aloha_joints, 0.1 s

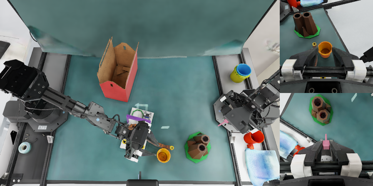R joints 39 -44 38 -3 84 2, -100 -329 227, -10 19 -98, 80 60 3, 15. L joints -21 13 20 1 -1 -1, -196 -50 150, -30 -79 -53, -93 36 -1, 33. Camera -304 -1 906, 42 1 -91, 0 -100 -1
[-0.359, 0.224, 0.346, 0.022, -0.022, -0.010, 0.51, 0.689, -0.766, 0.668, -0.050, 1.473, 0.042, 0.23]

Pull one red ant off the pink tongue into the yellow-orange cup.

[-0.361, 0.246, 0.358, 0.011, -0.048, -0.003, 0.53, 0.685, -0.756, 0.678, -0.048, 1.475, 0.035, 0.00]
